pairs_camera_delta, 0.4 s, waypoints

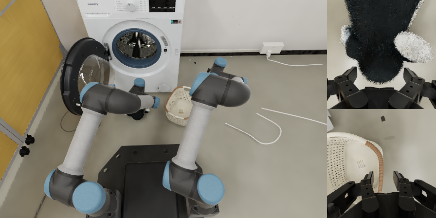R 303 -122 1476, -19 59 78, 93 36 -4, 38. L -198 19 1554, -13 69 71, 97 -7 25, 85. Camera 1388, 0 -56 -83

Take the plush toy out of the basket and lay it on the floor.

R: position x=+0 y=+0 z=+0 grip=-1 | L: position x=+7 y=-34 z=-44 grip=+1
